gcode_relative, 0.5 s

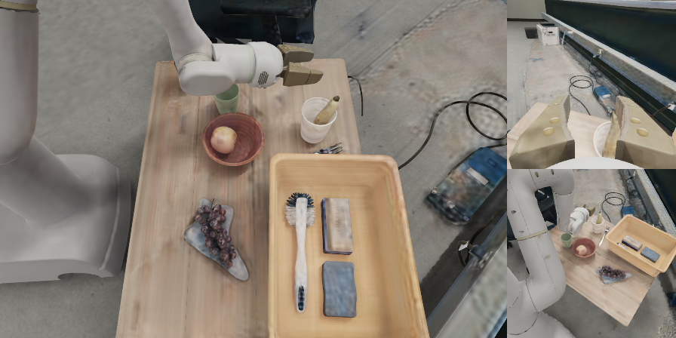R 725 142 209, 95 17 -26, 20 -98 8, 73. Camera 549 -411 784, 3 45 -89, 100 -6 1

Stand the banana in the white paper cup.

G91 G1 X-0.1 Y3.1 Z10.6 A0.1 B-0.1 C0.0 S73.5
